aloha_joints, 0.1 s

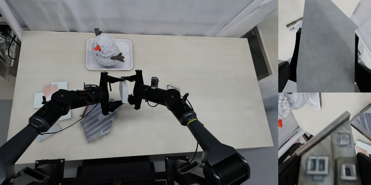R joints 23 96 -58 75 34 39, 354 -28 209, 37 73 -58, -84 -1 -55, 71. L joints -28 94 -57 -86 37 -36, 323 -10 248, 30 -83 -46, 85 2 53, 87. Camera 154 -1 871, 25 -13 -96, -1 -99 13
[-0.489, 1.633, -1.000, -1.498, 0.646, -0.629, 0.87, 0.393, 1.671, -1.005, 1.307, 0.591, 0.685, 0.71]

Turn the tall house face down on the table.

[-0.487, 1.632, -1.007, -1.483, 0.642, -0.630, 0.87, 0.393, 1.671, -1.005, 1.307, 0.591, 0.685, 0.30]
